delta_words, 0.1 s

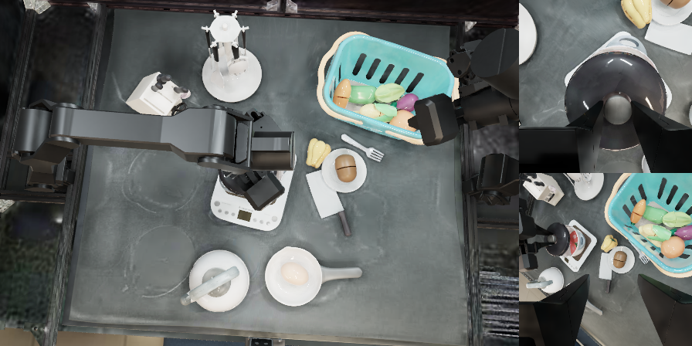R 255 612 215, -47 87 12, 84 40 37, 49. L -25 766 180, 16 98 12, 60 0 -80, 24. Camera 908, 0 98 21, 100 0 0

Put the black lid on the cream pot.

R right 0 tipaway 0 open 1 L right 15 down 9 away 1 tipaway 0 close 6
